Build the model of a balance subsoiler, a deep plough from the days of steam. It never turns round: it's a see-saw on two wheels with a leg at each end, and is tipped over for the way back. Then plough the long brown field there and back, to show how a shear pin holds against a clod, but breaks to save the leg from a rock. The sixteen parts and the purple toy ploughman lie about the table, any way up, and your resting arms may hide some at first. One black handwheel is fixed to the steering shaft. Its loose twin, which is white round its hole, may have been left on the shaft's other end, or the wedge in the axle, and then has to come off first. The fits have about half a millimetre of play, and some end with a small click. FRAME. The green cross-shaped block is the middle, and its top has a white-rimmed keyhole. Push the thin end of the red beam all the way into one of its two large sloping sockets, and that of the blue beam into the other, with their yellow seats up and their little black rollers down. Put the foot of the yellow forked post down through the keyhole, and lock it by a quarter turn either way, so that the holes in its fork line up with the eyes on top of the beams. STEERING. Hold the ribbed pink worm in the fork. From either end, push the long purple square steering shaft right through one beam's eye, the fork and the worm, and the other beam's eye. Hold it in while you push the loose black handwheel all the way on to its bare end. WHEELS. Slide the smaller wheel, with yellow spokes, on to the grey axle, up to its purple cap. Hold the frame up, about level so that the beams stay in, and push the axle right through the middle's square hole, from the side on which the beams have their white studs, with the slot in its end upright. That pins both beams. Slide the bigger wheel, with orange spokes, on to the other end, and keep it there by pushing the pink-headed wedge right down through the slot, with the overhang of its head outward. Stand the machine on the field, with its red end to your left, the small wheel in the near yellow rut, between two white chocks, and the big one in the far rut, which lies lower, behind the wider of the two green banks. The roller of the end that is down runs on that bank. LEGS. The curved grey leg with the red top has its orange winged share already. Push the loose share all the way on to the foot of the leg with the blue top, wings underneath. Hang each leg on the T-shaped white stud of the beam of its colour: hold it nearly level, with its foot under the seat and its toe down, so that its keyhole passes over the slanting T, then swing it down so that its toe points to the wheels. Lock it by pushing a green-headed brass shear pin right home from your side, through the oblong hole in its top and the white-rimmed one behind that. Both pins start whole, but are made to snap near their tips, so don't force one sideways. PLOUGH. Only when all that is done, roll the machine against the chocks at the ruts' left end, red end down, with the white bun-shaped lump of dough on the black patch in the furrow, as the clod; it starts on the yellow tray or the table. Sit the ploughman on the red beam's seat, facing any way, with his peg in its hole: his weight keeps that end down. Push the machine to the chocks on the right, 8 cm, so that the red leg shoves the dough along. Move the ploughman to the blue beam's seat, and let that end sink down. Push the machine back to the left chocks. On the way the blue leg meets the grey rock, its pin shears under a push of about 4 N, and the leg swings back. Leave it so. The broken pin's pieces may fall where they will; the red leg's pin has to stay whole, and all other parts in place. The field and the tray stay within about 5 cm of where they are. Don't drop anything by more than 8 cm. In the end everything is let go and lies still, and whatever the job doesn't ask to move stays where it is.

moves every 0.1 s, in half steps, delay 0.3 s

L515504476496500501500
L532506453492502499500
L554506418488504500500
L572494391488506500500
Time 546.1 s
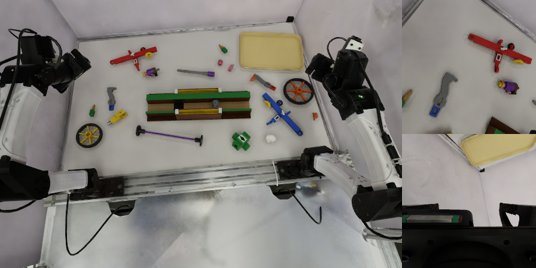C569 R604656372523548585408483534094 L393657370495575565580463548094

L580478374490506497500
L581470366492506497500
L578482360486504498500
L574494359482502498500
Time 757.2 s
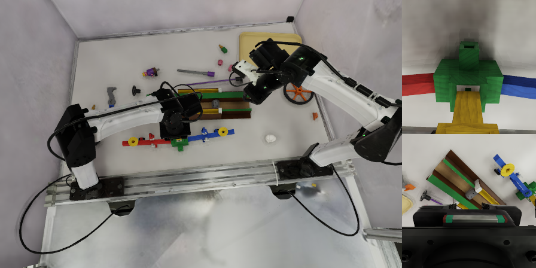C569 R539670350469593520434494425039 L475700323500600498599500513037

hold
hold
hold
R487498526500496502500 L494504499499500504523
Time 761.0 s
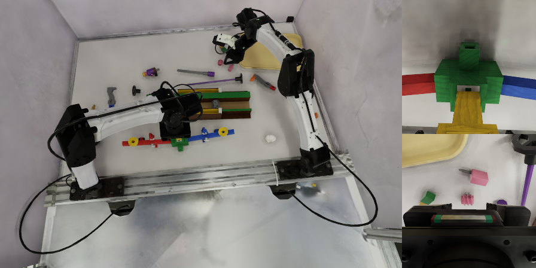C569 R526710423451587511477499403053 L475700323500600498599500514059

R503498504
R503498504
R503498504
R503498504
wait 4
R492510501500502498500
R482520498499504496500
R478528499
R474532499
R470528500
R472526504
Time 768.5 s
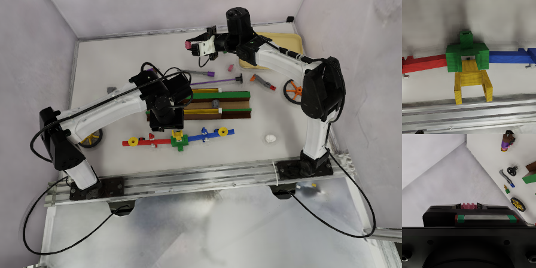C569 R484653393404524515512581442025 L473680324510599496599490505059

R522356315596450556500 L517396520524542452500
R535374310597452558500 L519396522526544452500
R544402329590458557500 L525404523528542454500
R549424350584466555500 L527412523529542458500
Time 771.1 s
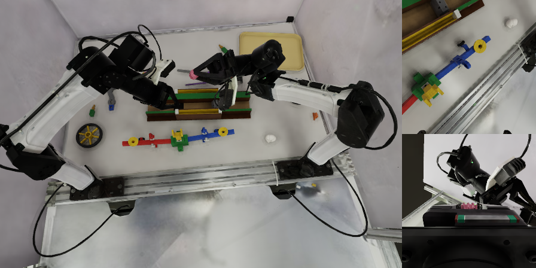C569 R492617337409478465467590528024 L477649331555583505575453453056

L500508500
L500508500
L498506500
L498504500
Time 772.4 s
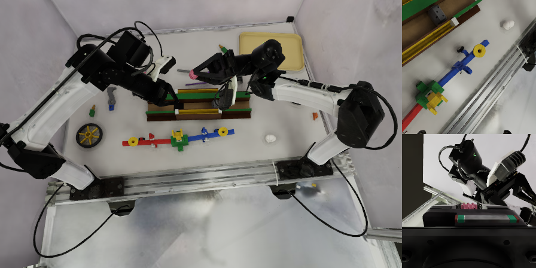C569 R492617337409478465468590528024 L477648335559581505569453444056

L502406498552538467500
L502410498552538469500
L501416496555538470500
L501420494555538472500
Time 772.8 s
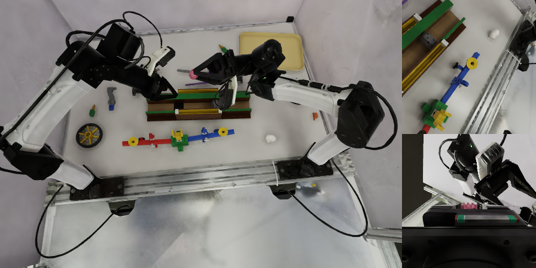C569 R492617337409478465468590528025 L477641338569572508554457428056

L499422492555536472500
L500422488557536474500
L500424484559534474500
L502428482559534476500
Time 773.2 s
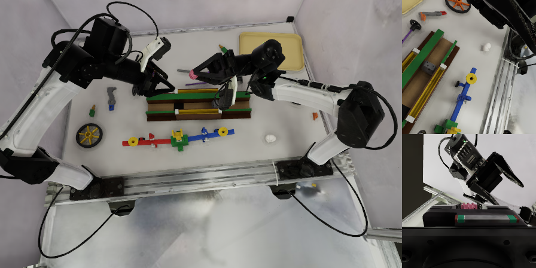C569 R492617337409478465468590528025 L477633339578562512537470412056

L505432475561534476500
L510434470561534476500
L510438468564534477500
L510438470564532477500
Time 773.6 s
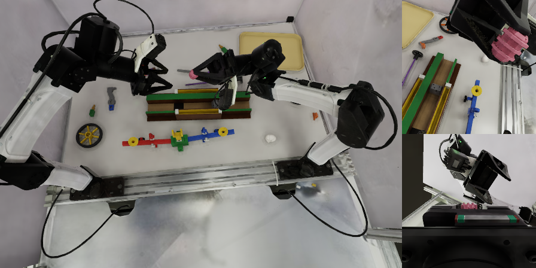C569 R492617337409478465468590528025 L478628339584553513525485404056

L511430478565528475500
L514422482567524475500
L524434487554518479500
L535448487540514483500
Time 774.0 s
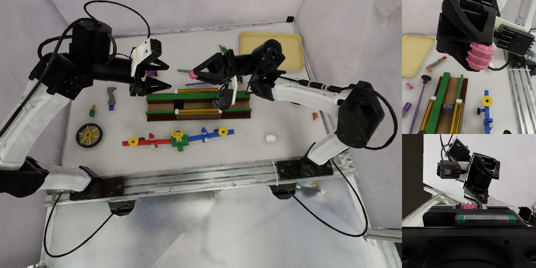C569 R492617337409478465468590528025 L479623337589543514511509401056

L528462484527510488500
L517472488517506492500
L507478495513504494500
L503482496512502496500
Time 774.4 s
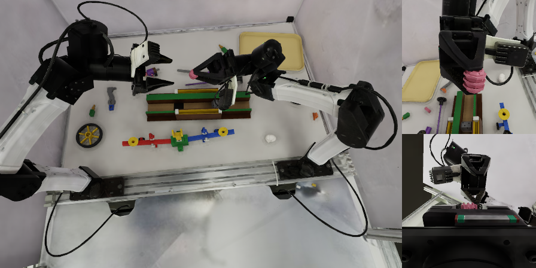C569 R492617337409478465468590528025 L482618337593535515507525403056

L503484496510502497500
L503486494510502497500
L503486494508502497500
L501488494506502497500
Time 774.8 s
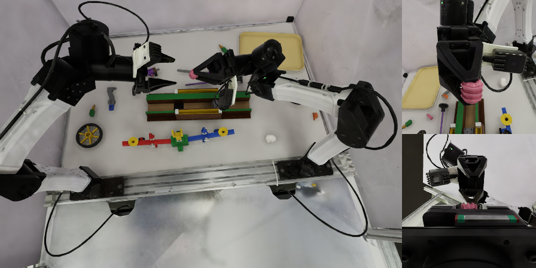C569 R492617337409478465468590528025 L483617337593533515506528404056

L499490496
L497492496
L497494496
L497494496
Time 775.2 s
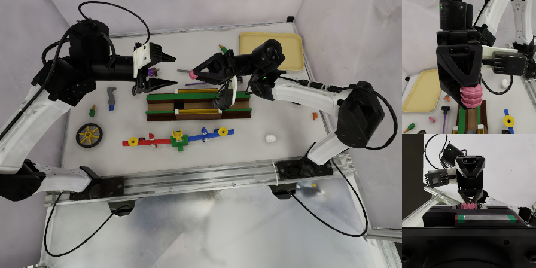C569 R492617337409478465468590528025 L484616336594531515505530405056

L497494496
L497494496
L498496498
hold
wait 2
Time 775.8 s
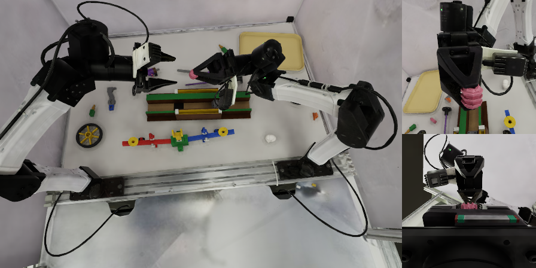C569 R492617337409478465468590528025 L483616336594531515505531405056

L510502497500496500500
L522504495502494498500
L528494496503494496500
L529486502503494494500
L528490512501494496500
L531498518499494496500
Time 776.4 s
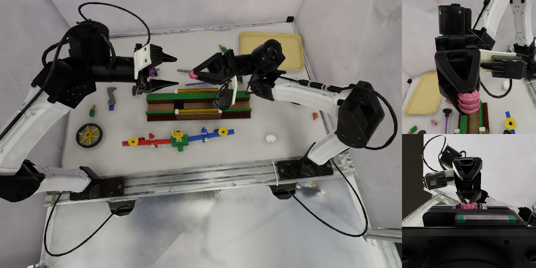C569 R492617337409478465468590528025 L486615334594530516505533406056

L535504520
L537510523
L535510522
L531508520
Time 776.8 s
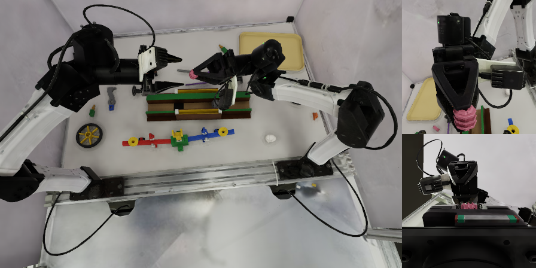C569 R492617337409478465468590528025 L488614334595528517506535407056

L524506517
L520506517498496500500
L516510516
L514518514494496503500
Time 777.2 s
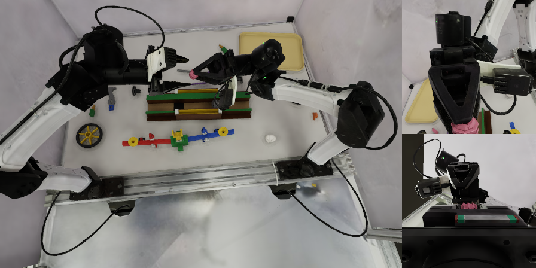C569 R492617337409478465468590528025 L493616335594528517507535406056

L512520515492498503500
L512524513492498503500
L512524513492498503495
L512522513492498503495
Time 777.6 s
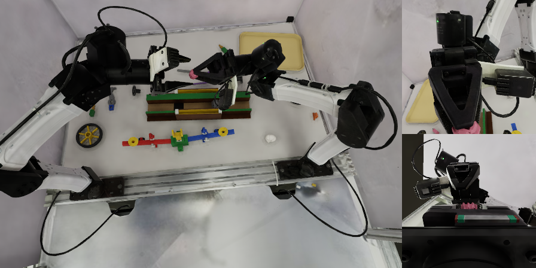C569 R492617337409478465468590528025 L493616335594528518507535407056

L512522513492498503490
L512522513492498503490
L512522513492498503490
L512524513492498503490
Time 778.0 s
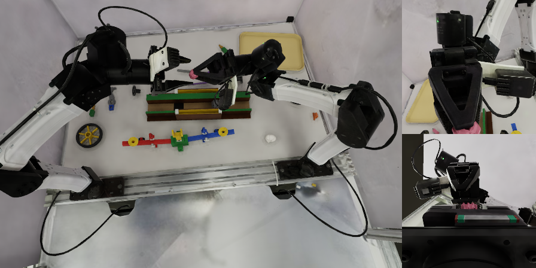C569 R492617337409478465468590528025 L493616335594528518507535407050

L510522511494498503490
L505514507496498503490
L502506502498498502490
L500502500500500500490
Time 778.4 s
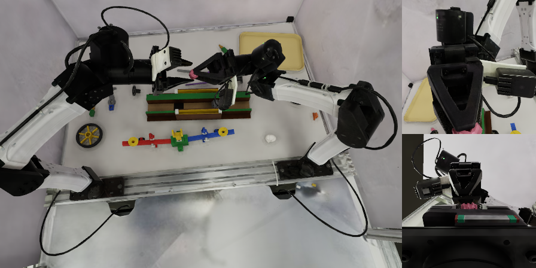C569 R492617337409478465468590528025 L494618336594529518508533406036

L500502500500500500490
L500502500500500500490
L500502500500500500495
L500502500500500500495
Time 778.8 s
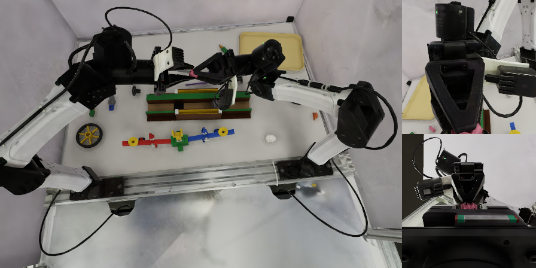C569 R492617337409478465468590528025 L495619337594530518508532406024

L500502500500500500495
L500502500500500500505
hold
hold
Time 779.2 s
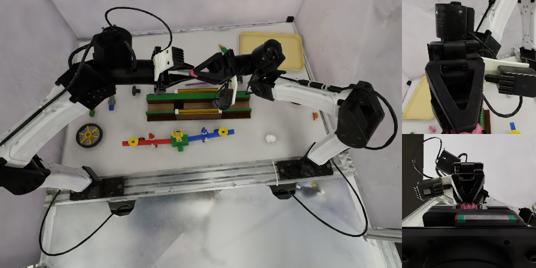C569 R492617337409478465468590528025 L495619337594530518508532406023

R500500500500500500523
R502500500500500500523
R502500500500500500518
L498494500
L498492500
L498492500
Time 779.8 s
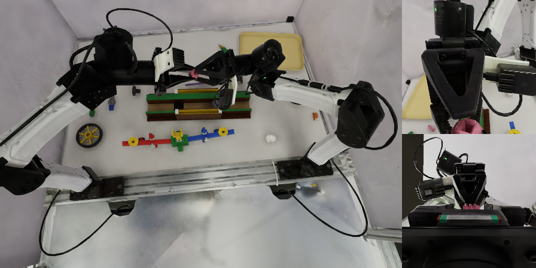C569 R492617337409478465468590528046 L495620337594530518508532405023

L498494500
L498494500
L498494500
L498494500
L500494500
L500494500
L500494500
L500494500
L500494500
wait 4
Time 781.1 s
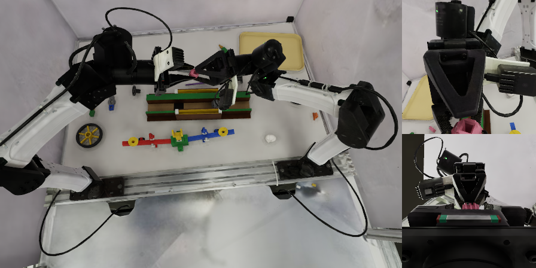C569 R492617337409478465467590528047 L495619337594529518508532406023

R518508514498502500500
R538514525496504501500
R561534550481512490505
R578548572465520480505
R585578590441532466512
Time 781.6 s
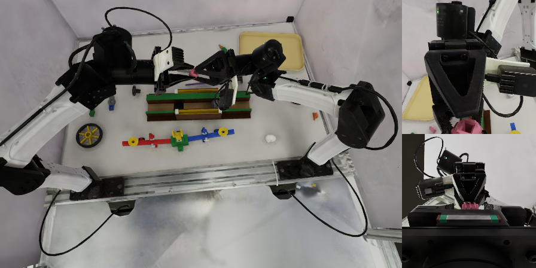C569 R492617337409478465467590529047 L495619337594529518508532406023

R584600598421540454509
R577618609410548445514
R571626622403556442509
R570656630397560437515
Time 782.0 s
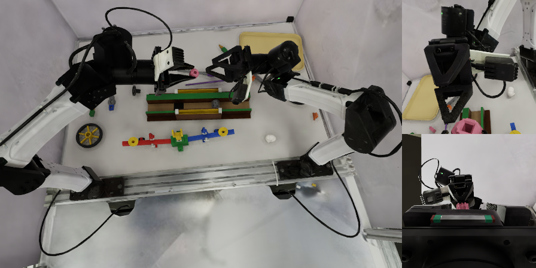C569 R505624348404481480477595520056 L495619337594529518508532406023

R572688630388562432509
R577694621386560431507
R582690612388560432500
R586688599390556432500
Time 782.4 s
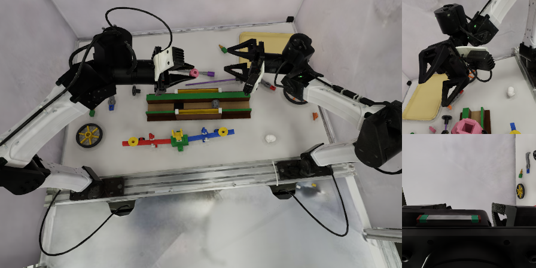C569 R517638365401503511501599484073 L495619337594530518508532406023

R591690589394554431500
R593686580394550433500
R596682572396546433500
R597676562399542437500
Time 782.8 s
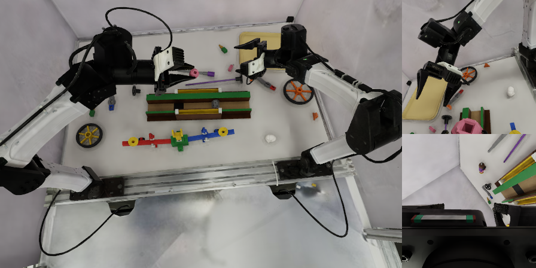C569 R528662384414542529516576437077 L495619337594530518508532406023

R595670550399540439500
R571646515413528451500
R545622486426516463500
R519590461449508479500
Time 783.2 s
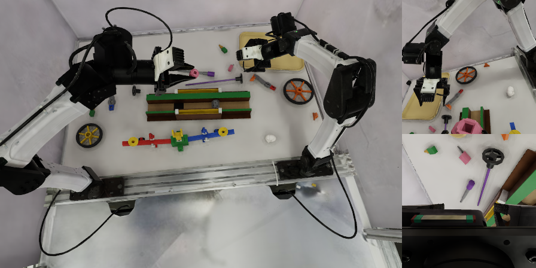C569 R541687401439577521516537409077 L495619337594530518508532406023

R499562460466504488500
R492536469477504497500
R487526476484502500500
R489524477484502500500
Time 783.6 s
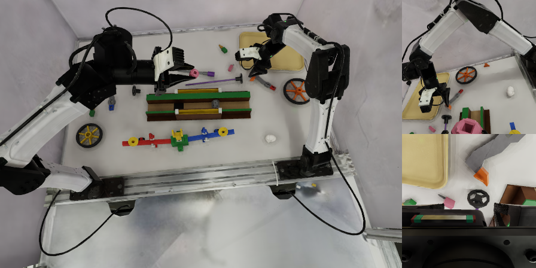C569 R549705405456590502511507401077 L495619337594530518508532406023

R491524477484502500500
R491524477484502500500
R491524477484500502500
R491522479486500502500
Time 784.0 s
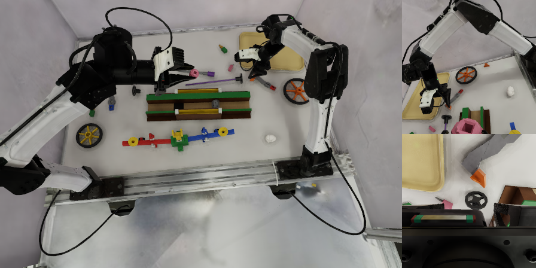C569 R549706404457590501510506401077 L495619337594530518508532406023

R494514483490500501500
R494504489494500503500
R495496495
R496496497
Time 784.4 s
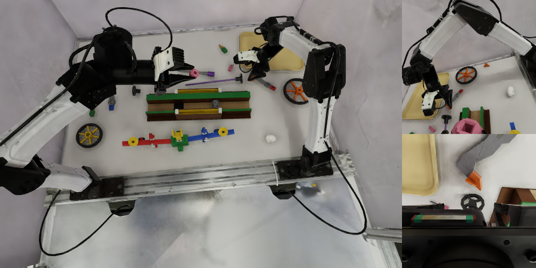C569 R548709402458591497510501400077 L495619337594530518508532406023

R498498498
hold
hold
hold
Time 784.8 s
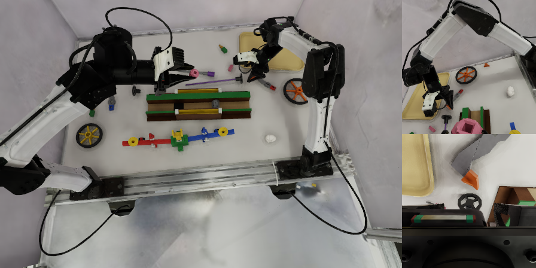C569 R548709401458590495509499400077 L495619337594530518508532406023

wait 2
R494506503
R488514502500500502500
R486524502
R482530502
R482536504
